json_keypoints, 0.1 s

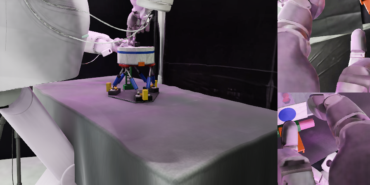R 435 41 255, -22 6 -97, -88 -44 17, 24, tips -49 -80 195, -46 -110 194, -27 -78 95, -8 -80 90, 11 -87 79. L 499 151 231, -34 -94 -4, 87 -30 -38, 42, tips -54 69 195, -52 122 195, -30 81 94, -8 84 90, 10 90 79. Camera -225 -891 267, 58 78 -22, 80 -60 0
{"right": {"points": [461.5, 34.3, 372.1, 454.7, 50.6, 251.3, 415.8, 31.4, 259.0], "thumb": [-49.1, -80.4, 195.0], "index": [-46.2, -110.4, 193.7], "middle": [-26.8, -78.5, 95.3], "ring": [-7.6, -80.4, 89.6], "little": [11.1, -87.3, 79.4]}, "left": {"points": [540.4, 263.2, 235.7, 526.5, 141.1, 219.3, 472.1, 160.0, 242.9], "thumb": [-53.8, 68.8, 195.2], "index": [-52.4, 121.9, 195.4], "middle": [-29.5, 81.1, 93.9], "ring": [-7.7, 83.8, 90.0], "little": [9.9, 89.5, 79.0]}}

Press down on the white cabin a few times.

{"right": {"points": [461.8, 35.7, 371.3, 456.3, 52.1, 250.2, 414.7, 31.8, 258.5], "thumb": [-49.0, -80.8, 194.8], "index": [-46.0, -109.9, 193.6]}, "left": {"points": [540.7, 263.1, 235.7, 528.0, 140.6, 218.6, 470.7, 160.5, 243.4], "thumb": [-53.7, 69.0, 195.2], "index": [-52.2, 121.5, 195.3], "middle": [-29.6, 81.2, 93.8]}}
